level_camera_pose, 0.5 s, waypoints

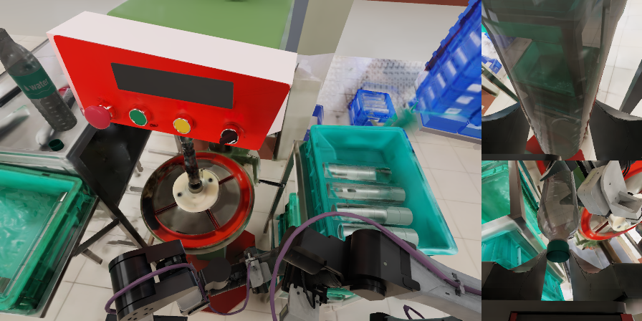R 143 573 182, -26 95 19, -90 -30 30, 29. L 111 742 218, 94 11 32, 29 24 -93, 66. Camera 805, 2 77 64, 100 -3 0
R536643296474595519410470530029 L528686304594511532529524407066

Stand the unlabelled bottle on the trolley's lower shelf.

R534645296475595517472476593000 L528685305594510532529524407025
